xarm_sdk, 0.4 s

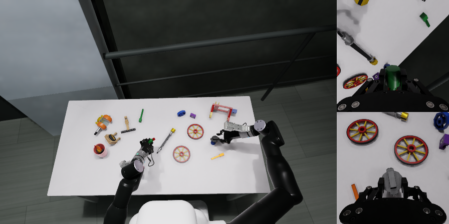R 476 -319 105, 14 69 -71, 98 -19 1, 27. L 455 79 144, 72 -25 -65, 66 55 52, 20. Camera 50 -2 1277, 46 -3 -89, -6 -100 0
right.set_servo_cartesian([475.8, -318.5, 104.5, 178.9, -44.7, 80.0])
right.set_gripper_position(348)
left.set_servo_cartesian([455.4, 79.1, 143.6, 141.5, 33.9, 106.0])
left.set_gripper_position(257)

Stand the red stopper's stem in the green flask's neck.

right.set_servo_cartesian([476.5, -308.1, 92.9, 179.6, -44.8, 79.5])
right.set_gripper_position(352)
left.set_servo_cartesian([455.3, 79.2, 143.4, 141.5, 33.9, 105.9])
left.set_gripper_position(51)
